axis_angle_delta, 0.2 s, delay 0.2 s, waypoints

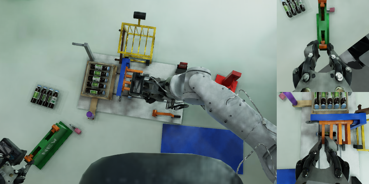R 426 4 46, 11 71 -69, 99 -16 0, 7. L 187 358 101, 49 -38 -78, -62 -78 0, 22. Camera 183 5 1028, 24 0 -97, 0 -100 0

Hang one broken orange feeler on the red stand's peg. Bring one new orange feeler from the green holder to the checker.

right position: -1.1 0.2 0.0; rotation: 0.00 -0.01 1.00 1.3; gripper: 0.0
left position: -0.1 0.1 3.7; rotation: -0.15 0.82 -0.55 0.8; gripper: 0.8
